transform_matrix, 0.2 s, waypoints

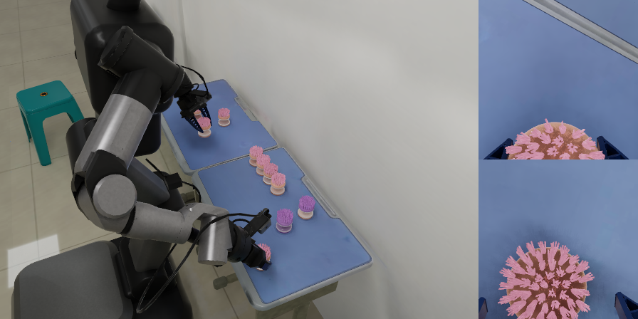R 181 -402 64, 54 18 -82, 32 -95 0, 75. L 263 197 102, 29 -48 -83, -85 -52 0, 50. Camera -149 -959 997, 33 68 -66, 90 -44 0
right matrix: 0.778 0.320 0.541 0.181 0.261 -0.948 0.184 -0.402 0.572 -0.002 -0.820 0.064; gripper: 0.075
left matrix: 0.430 -0.854 0.293 0.263 -0.707 -0.520 -0.480 0.197 0.562 -0.001 -0.827 0.102; gripper: 0.050

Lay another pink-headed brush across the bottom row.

right matrix: 0.776 0.319 0.544 0.200 0.258 -0.948 0.189 -0.394 0.576 -0.006 -0.818 0.040
left matrix: 0.335 -0.911 0.241 0.294 -0.745 -0.413 -0.524 0.138 0.577 -0.004 -0.817 0.113; gripper: 0.038
